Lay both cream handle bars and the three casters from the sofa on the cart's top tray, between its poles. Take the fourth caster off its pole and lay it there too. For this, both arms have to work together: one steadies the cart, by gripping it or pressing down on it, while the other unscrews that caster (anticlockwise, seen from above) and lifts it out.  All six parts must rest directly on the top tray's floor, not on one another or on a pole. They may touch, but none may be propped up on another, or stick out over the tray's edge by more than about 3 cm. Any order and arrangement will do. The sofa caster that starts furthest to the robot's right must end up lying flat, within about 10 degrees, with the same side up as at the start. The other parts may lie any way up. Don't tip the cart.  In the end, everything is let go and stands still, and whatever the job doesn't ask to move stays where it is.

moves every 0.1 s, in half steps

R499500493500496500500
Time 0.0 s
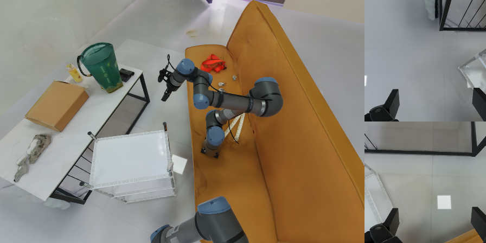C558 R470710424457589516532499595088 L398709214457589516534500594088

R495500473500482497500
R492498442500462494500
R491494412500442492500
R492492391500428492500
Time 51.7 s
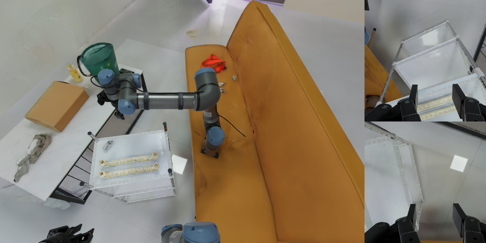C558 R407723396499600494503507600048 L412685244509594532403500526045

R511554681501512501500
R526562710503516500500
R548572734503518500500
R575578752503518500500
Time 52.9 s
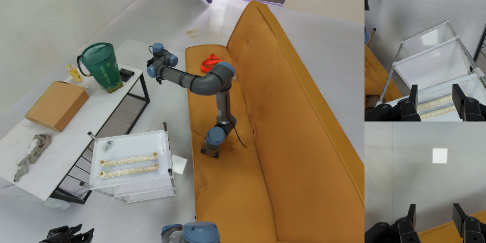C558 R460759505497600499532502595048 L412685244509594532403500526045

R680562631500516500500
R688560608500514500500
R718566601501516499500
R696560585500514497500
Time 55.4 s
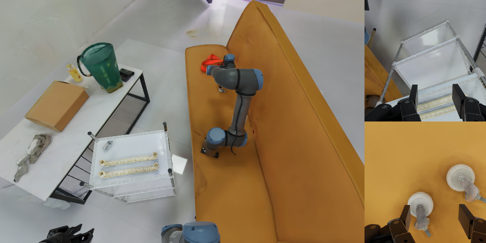C558 R589797527500600500560500580062 L412685244509594532403500526045

R493504479
R494506480
R493508482
R496514487
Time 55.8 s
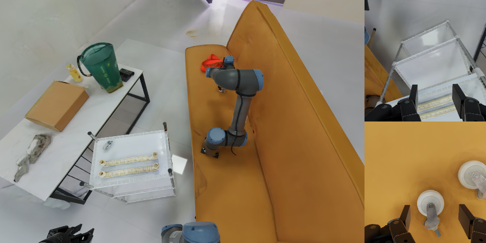C558 R588799523500600500560500580062 L412685244509594532403500526045

R497518494500502500500
R500522500
R499526499
R500518500
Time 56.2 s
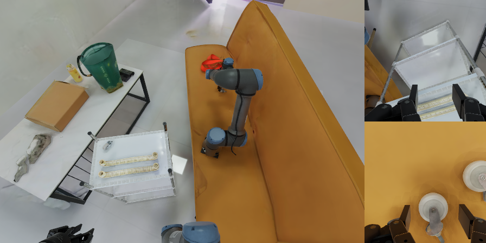C558 R587803523500600500561500579062 L412685244509594532403500526045

R500518500
R500518500
R500520500
R501510499500500500460
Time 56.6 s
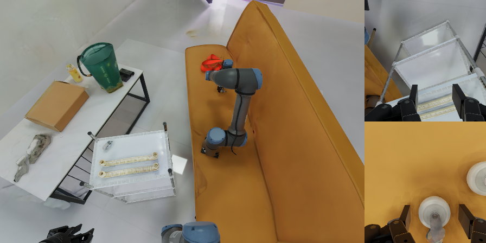C558 R587806523500600500561500579061 L412685244509594532403500526045

R500502500500500500460
R501498499500500500460
R500498500500500500460
R500498500500500500460
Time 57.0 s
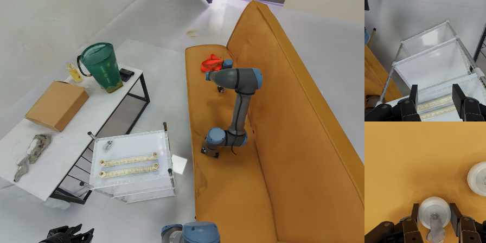C558 R587806523500600500561500579040 L412685244509594532403500526045

R500496500500500500460
R500488500500500500460
R500478500
R501470501
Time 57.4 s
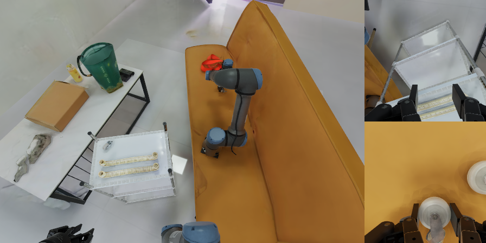C558 R587805522500600499561501579040 L412685244509594532403500526045

R501466501
R501466501
R500466503
R500478503
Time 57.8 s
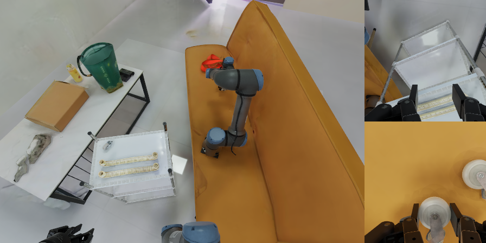C558 R587800522500600499561501579040 L412685244509594532403500526045

R500488503
R501494501
R501494501
R500496500
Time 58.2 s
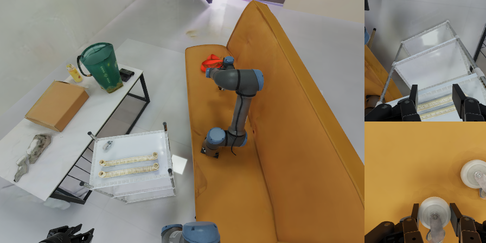C558 R587799522500600499561501579040 L412685244509594532403500526045

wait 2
R494496503
R473490510500496500490
R439484519500490500490
R401474529500482500490
R367466533500478500490
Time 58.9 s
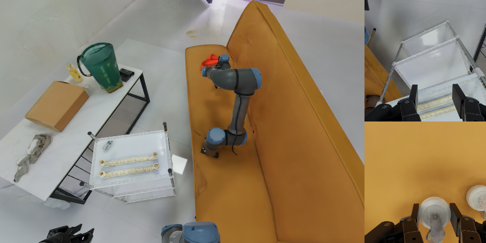C558 R575796526500600499555501583040 L412685244509594532403500526045

R335458532500472500490
R305452525499468501490
R277444514499464501490
R251436497499460501490
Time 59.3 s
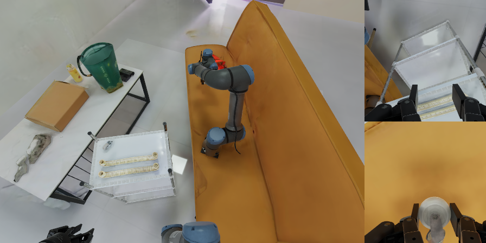C558 R539787530500600498537502593040 L412685244509594532403500526045

R232430473499456501490
R218426445497454500490
R209422414497452500490
R313448434500468500490
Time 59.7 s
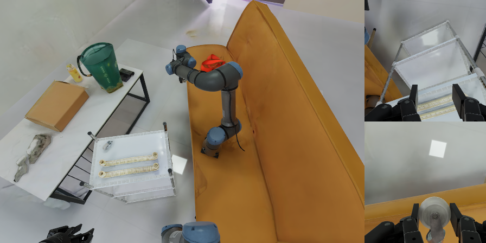C558 R489775520500600497509503600040 L412685244509594532403500526045

R314444413499466501490
R295436378497462500490
R315442389497466500490
R330442370500466500490
